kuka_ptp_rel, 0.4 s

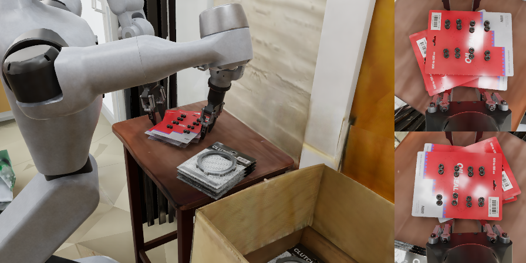R joints -141 -84 97 80 33 -15 -68, 415 105 15, -16 14 -98, 66 75 0, 48. L joints 90 59 -27 -138 -118 14 -8, 283 219 17, 15 -14 -98, -66 -75 1, 48. Camera 98 -925 651, 23 83 -50, 96 -26 1

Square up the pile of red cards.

R: PTP_REL {A1 -0.64, A2 -0.12, A3 0.91, A4 0.51, A5 -0.81, A6 -1.31, A7 -0.16}
R: GRIP(63.0)
L: PTP_REL {A1 1.44, A2 -0.64, A3 -2.05, A4 0.86, A5 -0.85, A6 0.37, A7 -1.15}
L: GRIP(62.9)
